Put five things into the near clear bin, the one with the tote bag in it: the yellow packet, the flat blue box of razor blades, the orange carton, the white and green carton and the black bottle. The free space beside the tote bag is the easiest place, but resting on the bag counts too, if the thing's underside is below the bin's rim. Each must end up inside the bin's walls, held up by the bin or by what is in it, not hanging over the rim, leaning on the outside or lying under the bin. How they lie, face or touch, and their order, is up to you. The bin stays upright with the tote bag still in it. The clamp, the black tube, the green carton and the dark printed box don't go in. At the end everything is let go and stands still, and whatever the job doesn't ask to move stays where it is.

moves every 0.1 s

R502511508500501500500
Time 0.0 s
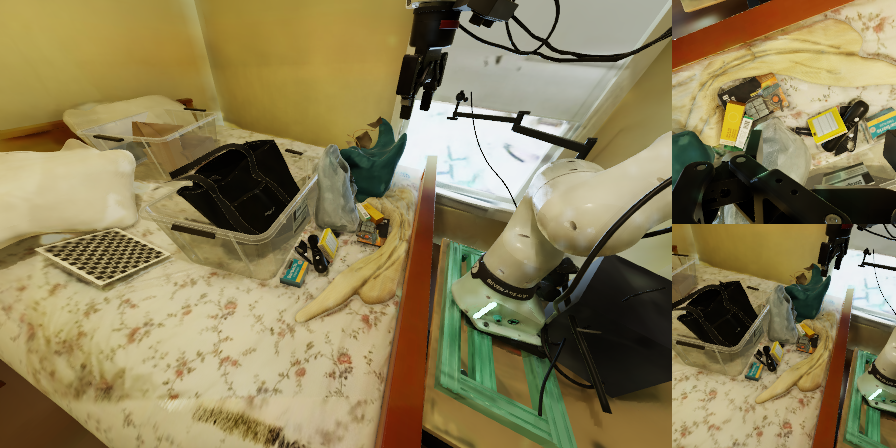C538 R546523377508600502433507426088e642468313

R504521515500502501500
R508539529500504502500
R512553541500506502500
R515564549500507502493
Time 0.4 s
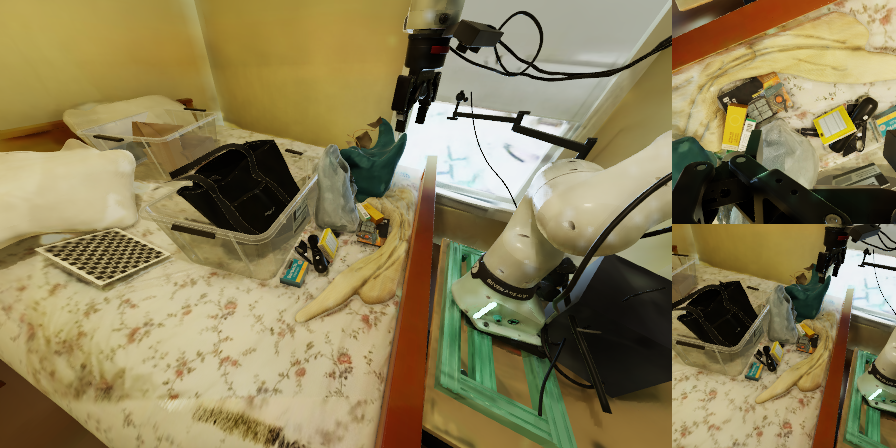C538 R547533384507600501430505429087e641467314

R517569553500506502493
R517571553501506502491
R517571553501506502500
R517570553501506502495
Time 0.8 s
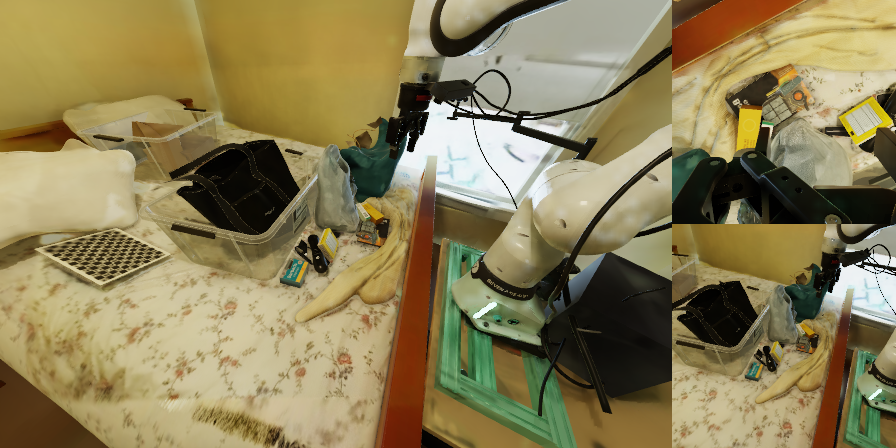C538 R552554399504600499424503435077e635465318

R517569553501506502500
R517569554501505502495
R517569554501505501500
R515571553500506501493
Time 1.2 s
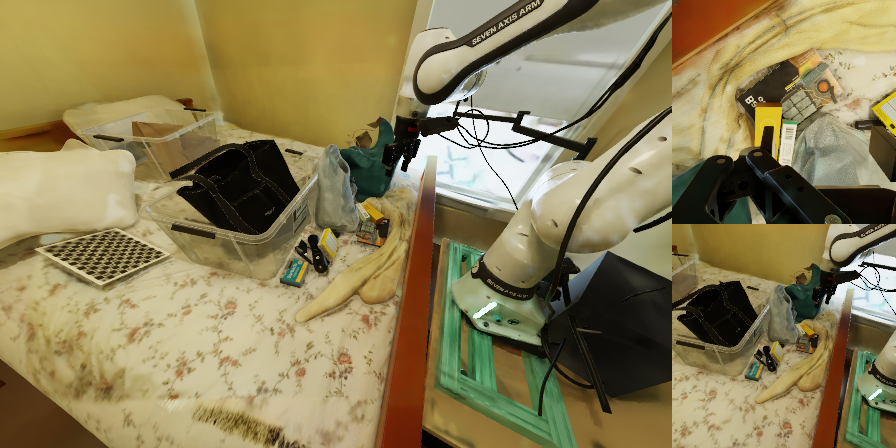C538 R557574413501600499420500440072e625462328

R514573552500507501500
R510576548500506501500
R506579544500504501500
R500581538
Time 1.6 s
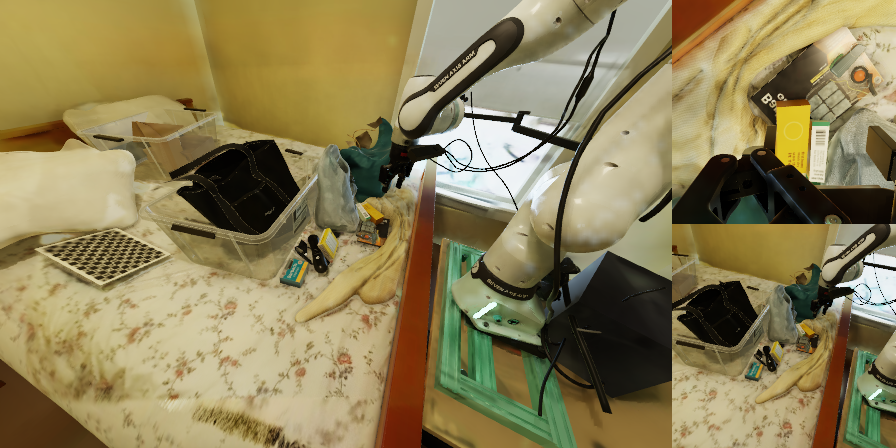C538 R560596424499600499416498446068e610462343

R496582535
R493574530
R492565525
R492543519
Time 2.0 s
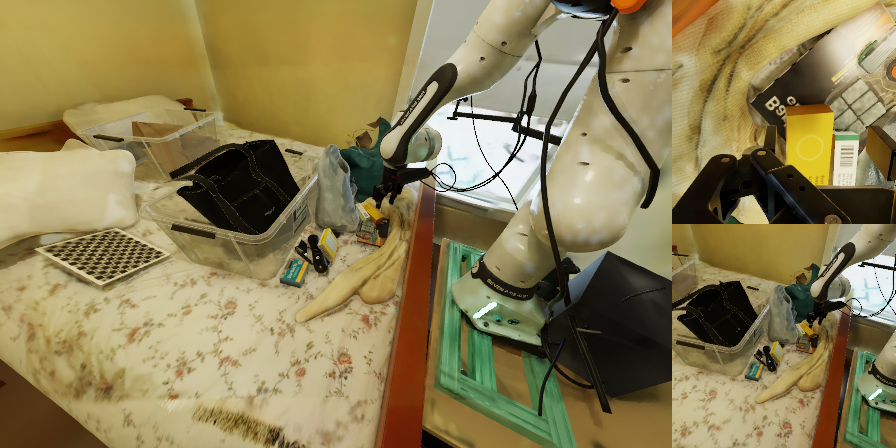C538 R559617430500600498416499446068e593467358

R494523515
R495507512
R496498510
R497496508
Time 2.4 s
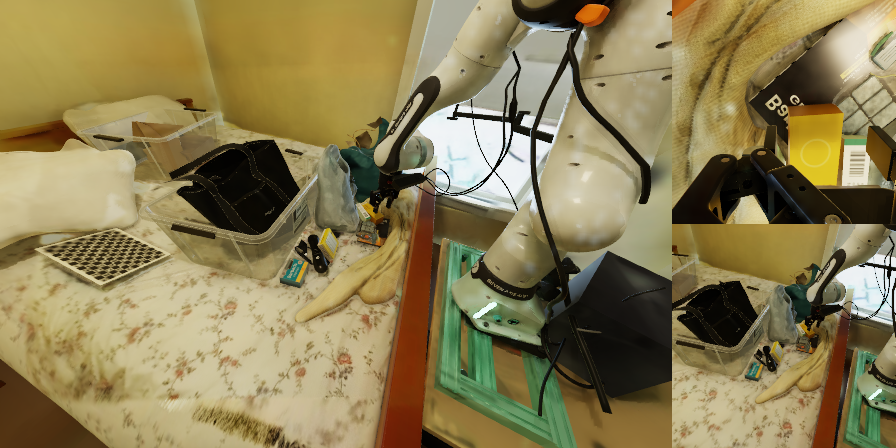C538 R559622432501600498416500446068e588471363

R498496506
R499497504
R499498502
hold
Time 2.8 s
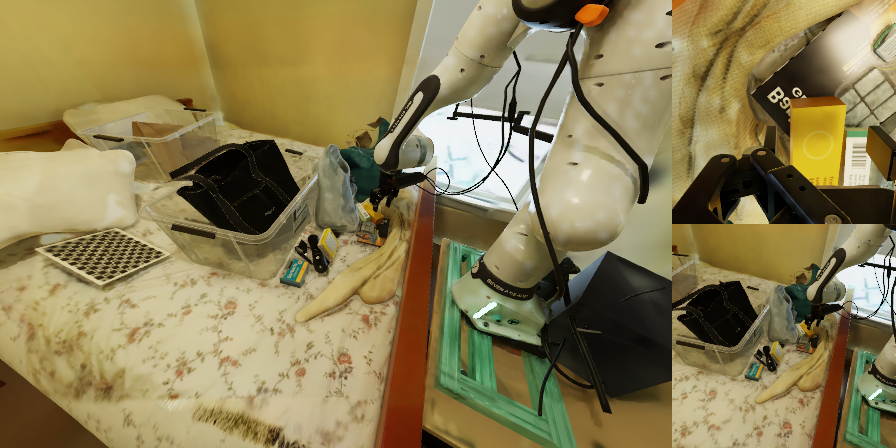C538 R558621433500600499416499446068e588471363

hold
hold
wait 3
R500509499
R500519499
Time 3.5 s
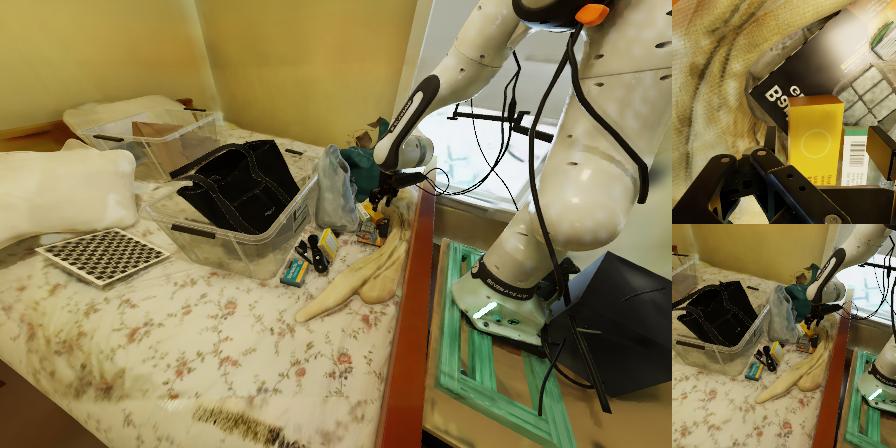C538 R558622433499600499416499446068e588471364

R501529499
R502537499
R503538499
R503535500
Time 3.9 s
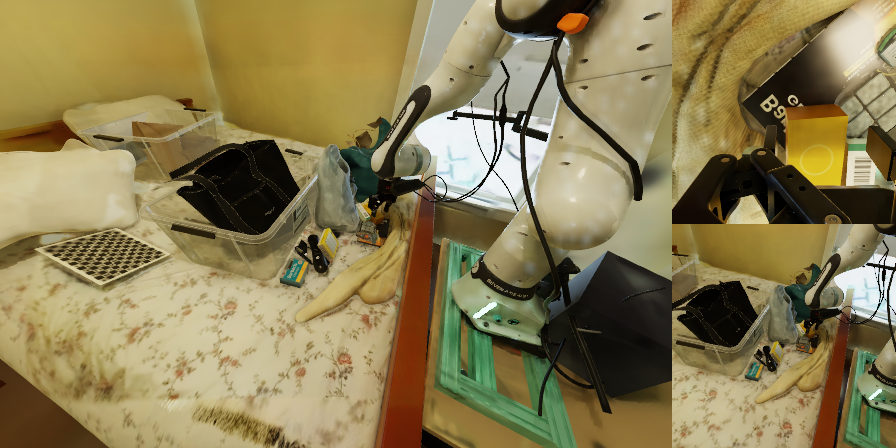C538 R558629432499600499416498446068e585474368

R502528501
R501522501
R501515502
R500511503
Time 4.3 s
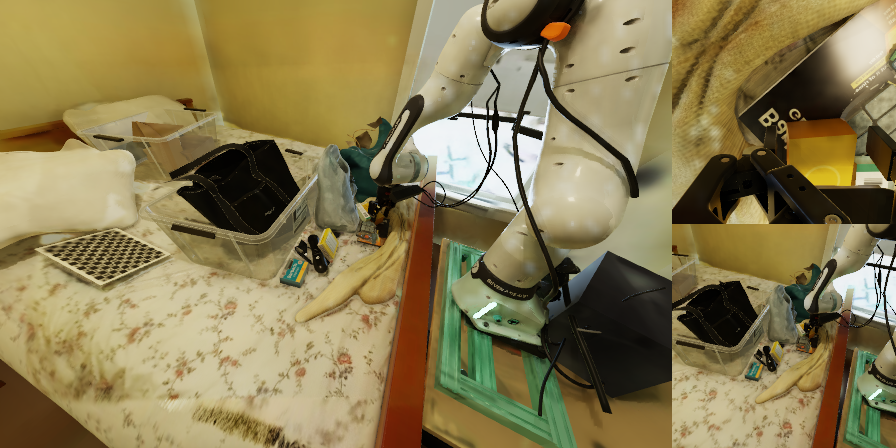C538 R558633431499600499416499446068e583477371

R500509503500499499460
R499508503500499499460
R499508503500499499460
R500509503500499499460
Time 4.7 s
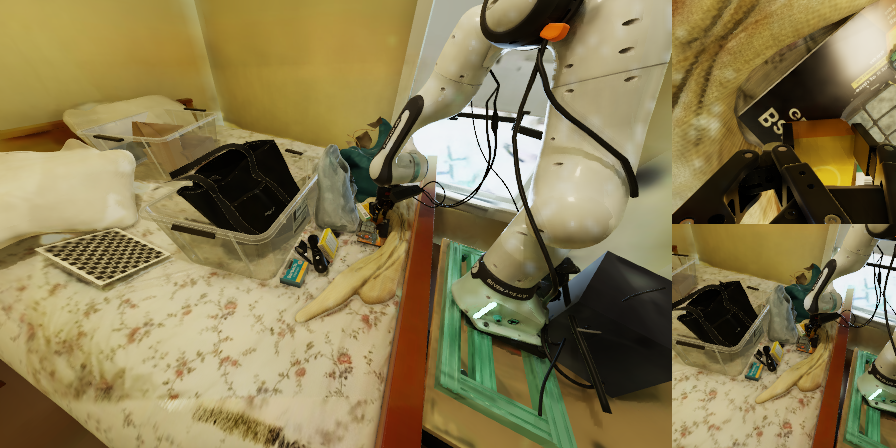C538 R558634431499600499416499445044e583477371

R500508503500499499460
R500508503500500499460
R500507503500500499460
R500506502500500499460
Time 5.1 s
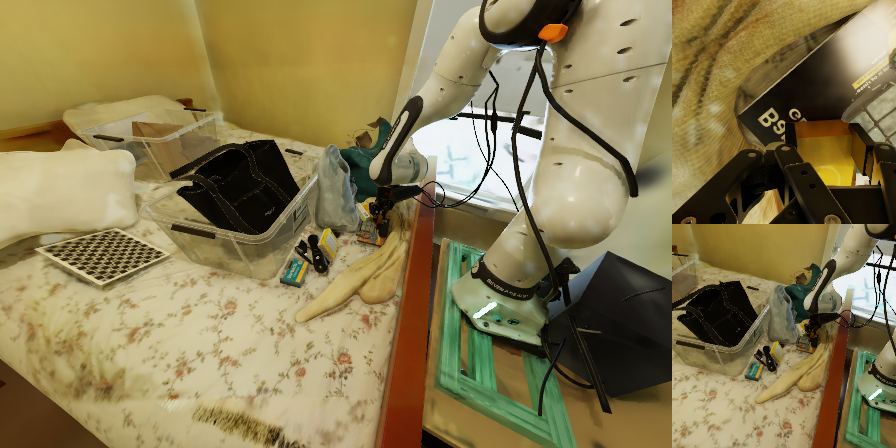C538 R558634432499600499416499445042e583477371

R500492502
R500478502
R500462502
R501448500
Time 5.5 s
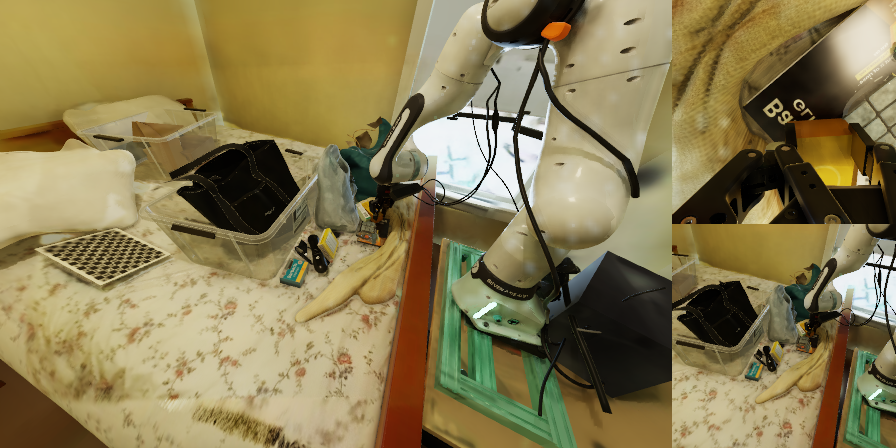C538 R558631434500600500417500444042e584476370

R500454496
R500464492
R502478489
R505488487
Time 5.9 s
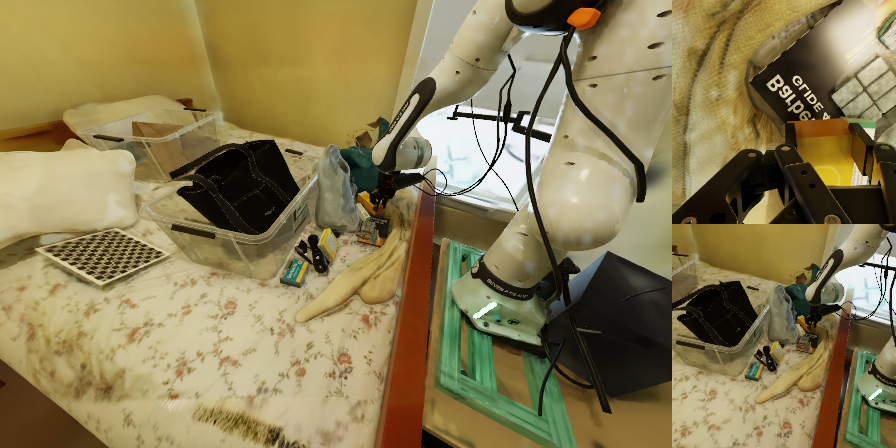C538 R557623435498600501417499444042e587472365

R506492487498501498490
R506492488498501498490
R504491490
R502492493
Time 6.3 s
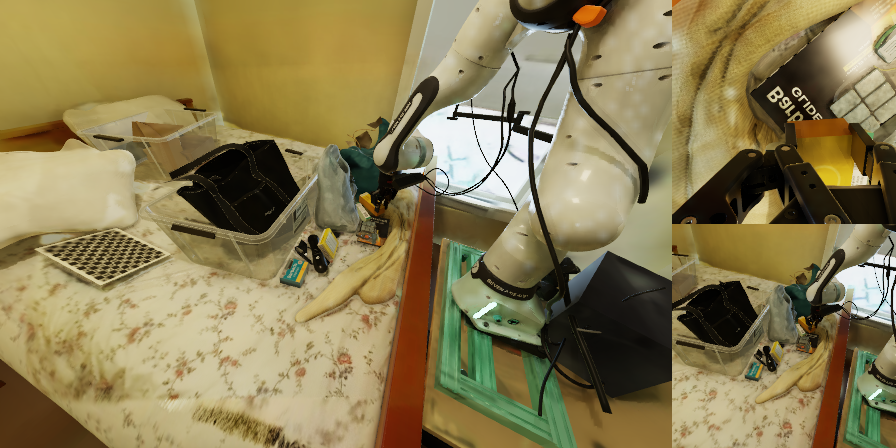C538 R558622433500600499417500445042e588471363

R501494496
R500497498
hold
R500501501
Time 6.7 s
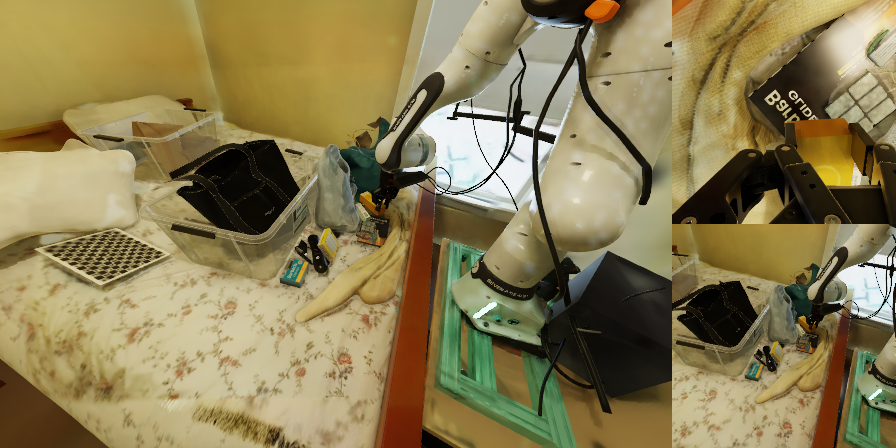C538 R558620432500600499416499445042e590470362

R500502502
R500502502
R500502502
R500502502
R500502502
R500502502
R500502502
R500502502
R500502502
R500502502
R499502502
R499501503
R499500503
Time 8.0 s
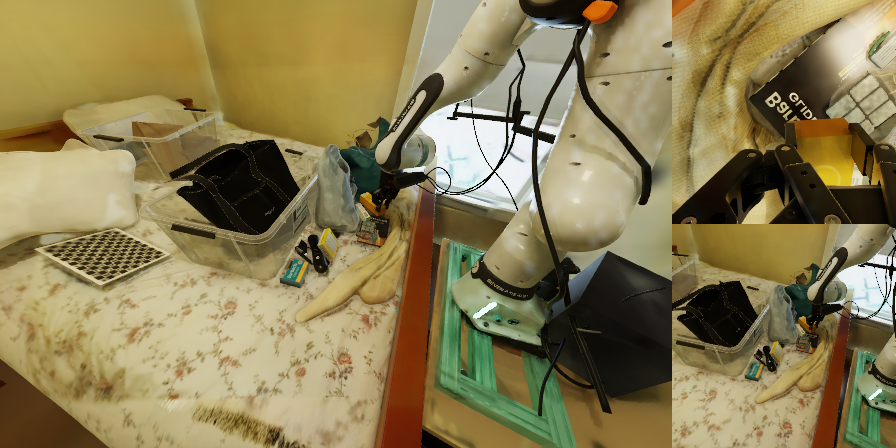C538 R559621432500600499416499445042e589470362

R499500503
R499500502
hold
hold
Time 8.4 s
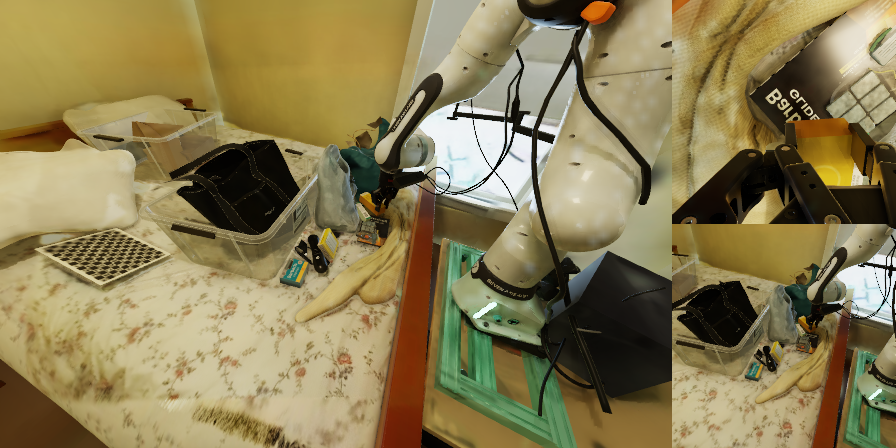C538 R558621432500600499417500445042e589470362

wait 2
R500487495499498500490
R500474490499495500490
R499451480498491500490
R497430471497489500490
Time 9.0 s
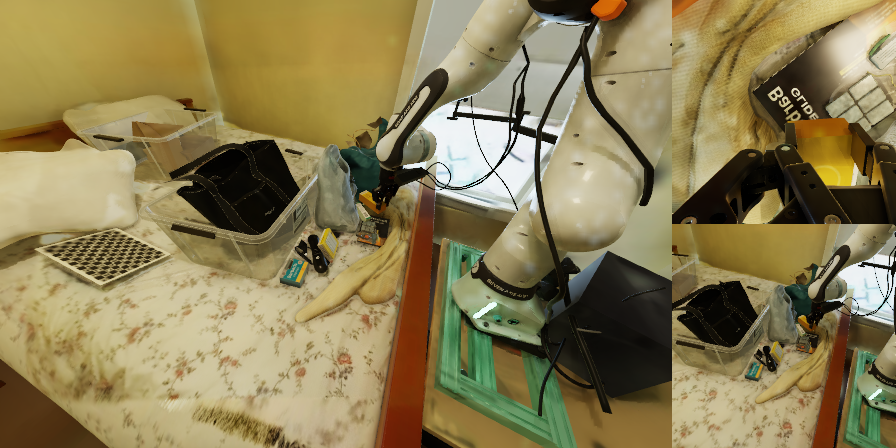C538 R558616432502600498420501440042e592468359

R489416460497487500490
R483411450497487501490
R472419441497485501490
R464429435497483501490
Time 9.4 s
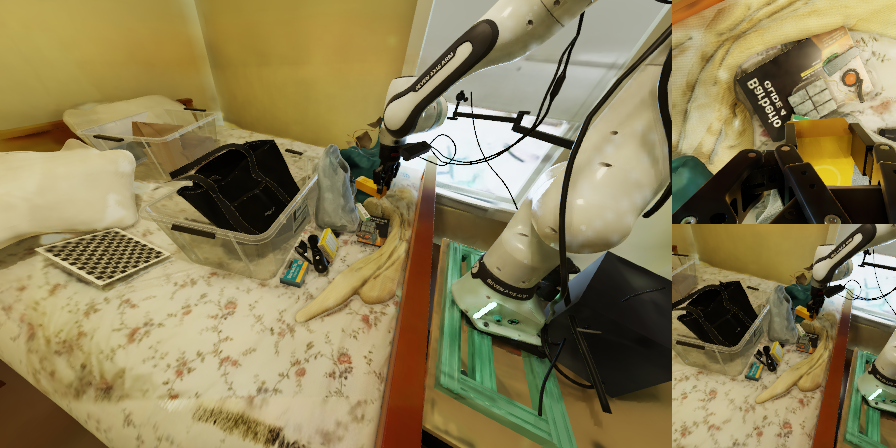C538 R551592422503600495430499428042e606462345

R453445433497482500490
R446458434497482499490
R441468438497483499490
R436474441496484499490
